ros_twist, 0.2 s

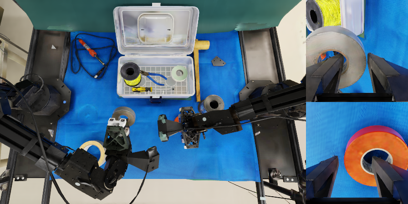R -115 -122 20, -5 3 -100, 99 9 -5, 38. L -106 104 163, 70 -6 -71, -71 1 -71, 24. Camera -139 10 680, 21 0 -98, 1 -100 0

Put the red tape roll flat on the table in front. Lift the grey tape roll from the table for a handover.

right_twist: {linear: {x: 0.001, y: 0.009, z: 0.080}, angular: {x: 0.00, y: 0.00, z: 0.00}}
right_gripper: {position: 0.039}
left_twist: {linear: {x: 0.000, y: 0.000, z: 0.000}, angular: {x: 0.00, y: 0.00, z: 0.00}}
left_gripper: {position: 0.000}
